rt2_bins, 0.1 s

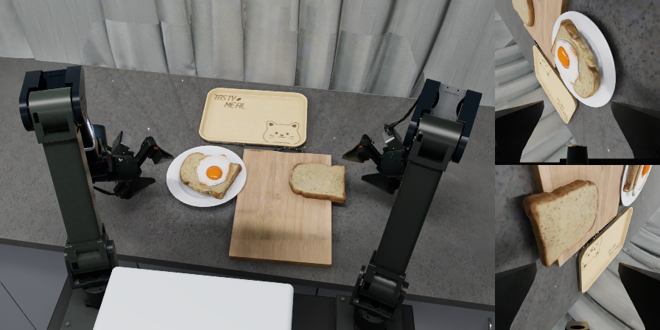R 388 -240 109, 37 70 -61, 4 64 77, 84. L 343 218 104, 56 -59 -58, -22 57 -79, 84. Camera -422 -67 1015, 66 7 -75, 10 -100 0

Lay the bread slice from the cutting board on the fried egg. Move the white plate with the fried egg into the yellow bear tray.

0 128 129 123 132 132 130 0 129 127 123 123 131 126 0
